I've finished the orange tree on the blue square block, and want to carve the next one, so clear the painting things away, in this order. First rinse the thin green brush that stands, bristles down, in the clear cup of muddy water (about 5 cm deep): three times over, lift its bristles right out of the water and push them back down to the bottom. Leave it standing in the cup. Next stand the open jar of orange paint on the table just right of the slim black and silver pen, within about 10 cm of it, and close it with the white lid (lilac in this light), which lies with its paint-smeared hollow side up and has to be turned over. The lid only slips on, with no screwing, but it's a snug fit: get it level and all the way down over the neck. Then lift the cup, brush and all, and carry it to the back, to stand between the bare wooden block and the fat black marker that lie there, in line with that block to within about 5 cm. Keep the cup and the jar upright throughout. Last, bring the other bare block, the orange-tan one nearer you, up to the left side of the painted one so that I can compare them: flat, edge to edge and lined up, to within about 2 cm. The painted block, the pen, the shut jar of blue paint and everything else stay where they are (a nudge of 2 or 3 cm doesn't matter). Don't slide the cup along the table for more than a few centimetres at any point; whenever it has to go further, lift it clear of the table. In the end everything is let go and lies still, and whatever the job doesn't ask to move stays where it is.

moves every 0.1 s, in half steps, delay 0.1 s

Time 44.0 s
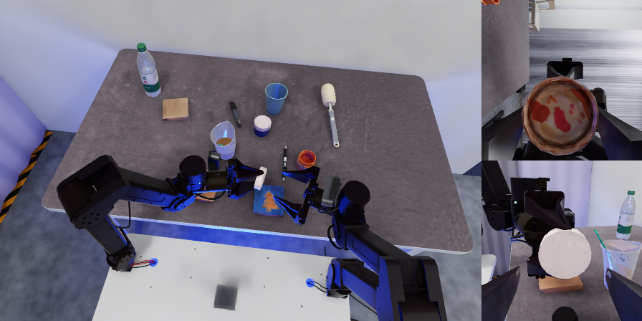C558 R530675339406500535535500594080 L519676344599502510501400502064

hold
R483502507
R465504515
R456502523
R452498528
R456498525
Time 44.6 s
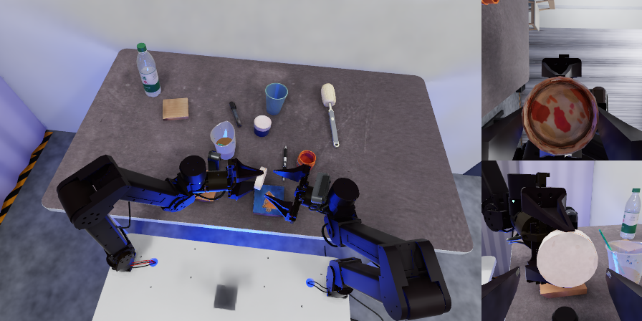C558 R523676342406501534534501594080 L519676344599502510501400502064

R462500523
R477498516502502500473
R493496509502502500473
R500496502502500500485
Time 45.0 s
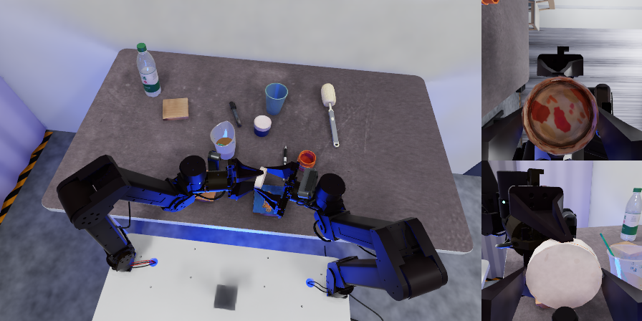C558 R517677345406501535535501594066 L519676344599502510501400502064

R500498502502500500490
R500498502502500500490
R500498502502500500490
L500502500500500500517
L500500500500500500517
